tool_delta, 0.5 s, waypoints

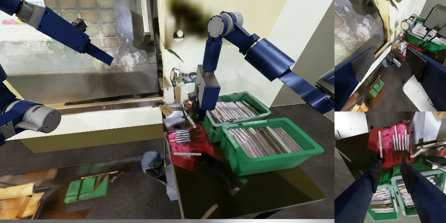R 127 385 420, 0 100 -1, 3 1 100, 35. L -200 164 443, 47 71 53, 74 0 -67, 59. Base. Head 0 41. Camera 588, 0 66 75, 100 0 0

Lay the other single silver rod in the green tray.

R556446649500501500499 L500500500500500500499 B500500500 E500500
